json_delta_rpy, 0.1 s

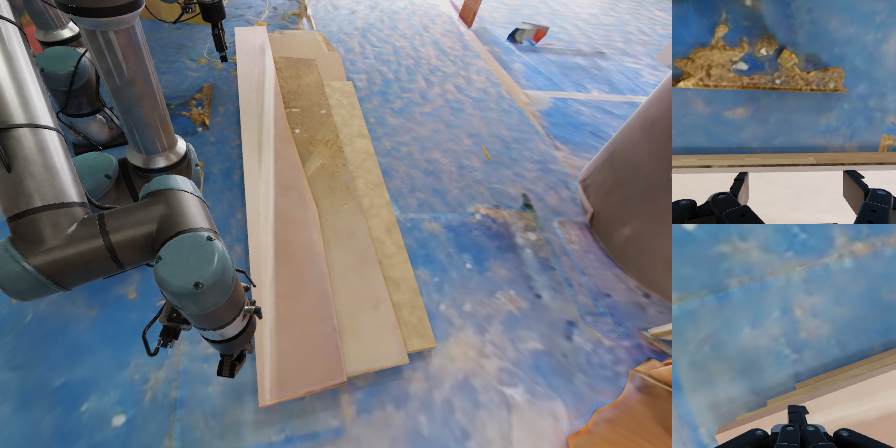R 153 -661 123, 10 1 -99, 61 79 7, 0. L 449 285 156, 11 -4 -99, 32 95 0, 79. Camera 127 -884 755, 39 49 -78, 86 -50 11

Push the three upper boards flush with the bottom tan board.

{"right": {"position": {"x": -0.3, "y": -0.1, "z": 0.0}, "rotation": {"roll": 0.0, "pitch": 0.2, "yaw": 0.0}, "grip": 0.01}, "left": {"position": {"x": 0.2, "y": 0.1, "z": -0.5}, "grip": 1.00}}
